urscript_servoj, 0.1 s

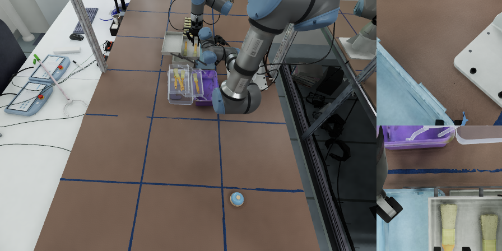R joints 27 -56 112 -105 107 -19, 350 -123 151, 0 -1 -100, 100 -3 0, 28. L joints -17 -133 -88 -111 -121 51, 208 -54 56, -32 -30 -90, -69 72 0, 16. Camera 380 1118 1009, 0 -56 -83, -100 -3 2
servoj([0.4745, -0.9848, 1.9548, -1.8316, 1.8639, -0.3292]) # right
rq_move(173) # right
servoj([-0.2904, -2.3151, -1.5370, -1.9396, -2.1148, 0.8983]) # left
rq_move(209) # left

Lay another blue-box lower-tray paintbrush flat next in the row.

servoj([0.4677, -0.9991, 1.9311, -1.7918, 1.8597, -0.3228]) # right
rq_move(175) # right
rq_move(255) # left
